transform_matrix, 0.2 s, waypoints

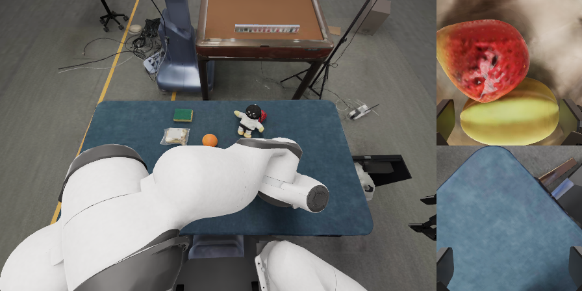R 164 -564 323, 0 0 -100, -73 68 1, 85. L 332 -225 103, 43 9 -90, -54 82 -17, 77. Camera 133 -16 848, 41 2 -91, 1 -100 -1
right matrix: -0.679 -0.734 -0.004 0.164 -0.734 0.679 0.003 -0.564 0.001 0.005 -1.000 0.323; gripper: 0.085
left matrix: -0.723 -0.540 0.430 0.332 -0.559 0.824 0.095 -0.225 -0.406 -0.172 -0.898 0.103; gripper: 0.077

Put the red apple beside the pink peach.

right matrix: -0.679 -0.734 -0.004 0.164 -0.734 0.679 0.003 -0.565 0.001 0.005 -1.000 0.323
left matrix: -0.588 -0.706 0.395 0.337 -0.741 0.666 0.088 -0.236 -0.325 -0.240 -0.915 0.076
